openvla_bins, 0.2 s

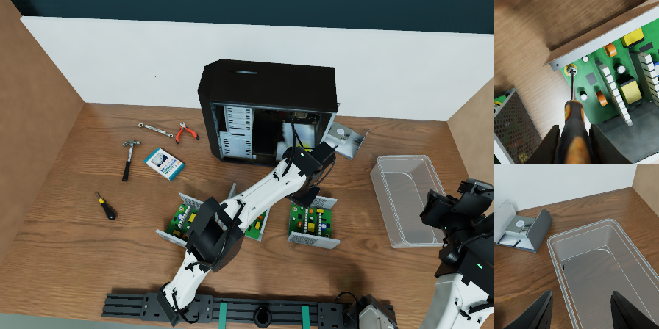R 473 80 625, 28 -50 82, 94 32 -13, 38. L 154 103 783, 14 43 89, 79 49 -36, 19. Camera 870, 0 -50 -87

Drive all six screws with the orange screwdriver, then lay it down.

128 128 128 128 128 128 109 128 129 128 135 155 178 0
